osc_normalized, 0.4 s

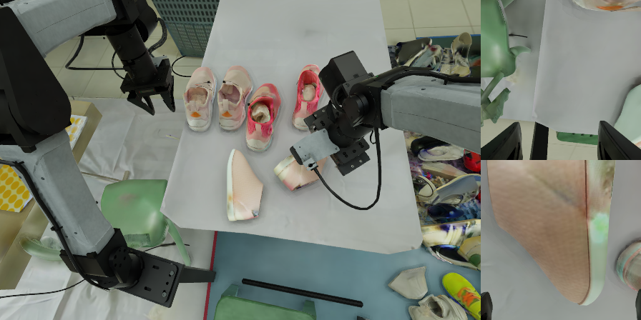R 362 -36 109, 16 19 -97, 68 69 25, 95. L 361 363 177, -19 -6 -98, 32 -95 0, 50. Camera 63 8 630, 39 25 -89, 26 -95 -15

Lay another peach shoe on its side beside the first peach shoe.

[-0.013, 0.041, -0.246, -0.008, 0.051, -0.105, -0.96, 0.000, 0.000, 0.000, 0.000, 0.000, 0.000, -0.01]
